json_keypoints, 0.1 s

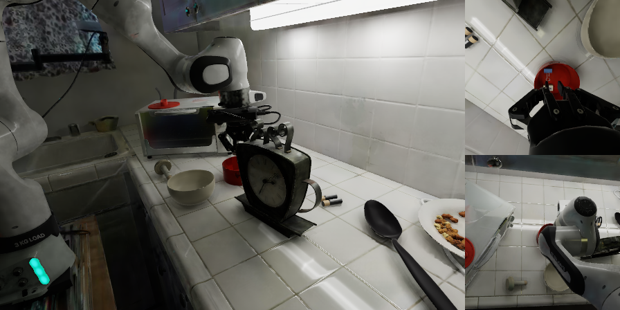R 568 -47 67, 5 -3 -100, -70 71 -6, 29. Camera 170 -694 381, 45 81 -37, 86 -51 -8
{"arm": {"points": [561.7, -43.8, 186.5, 585.0, -64.6, 68.1, 550.7, -30.1, 65.3]}}

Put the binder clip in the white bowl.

{"arm": {"points": [567.8, -48.6, 154.0, 590.2, -69.0, 35.4, 556.3, -35.0, 32.9]}}
